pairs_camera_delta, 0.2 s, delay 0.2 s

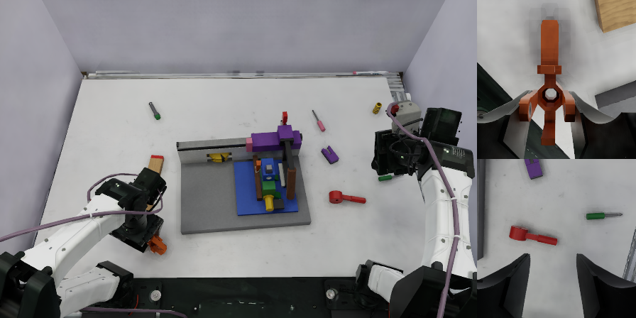R 359 7 869, -12 -15 98, 98 -16 10, 49. L -231 209 919, -18 45 88, 44 -76 48, 40. Camera 954, 0 -52 -86

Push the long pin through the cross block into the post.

R: position x=+0 y=+0 z=+0 rotation rx=+0.1 ry=+0.0 rz=+0.0 grip=+1 | L: position x=+10 y=-27 z=-23 rotation rx=-0.5 ry=+6.5 rz=+5.2 grip=-40
